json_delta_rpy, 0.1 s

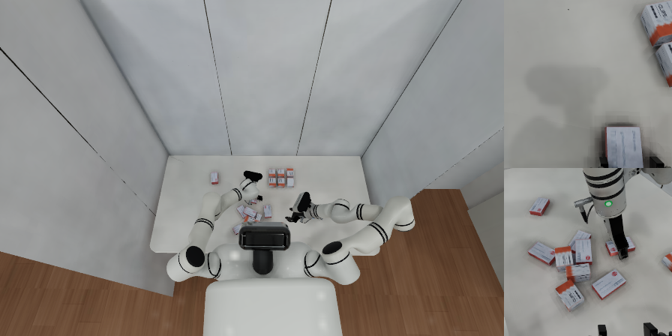R 289 -149 159, 26 48 -84, 88 -48 0, 45. L 435 26 19, 25 -7 -97, -26 -97 0, 50. Camera -159 16 1396, 50 2 -87, -1 -100 -2

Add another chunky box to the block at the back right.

{"right": {"grip": 0.77}, "left": {"position": {"x": 0.3, "y": 0.1, "z": -0.2}, "grip": 0.85}}
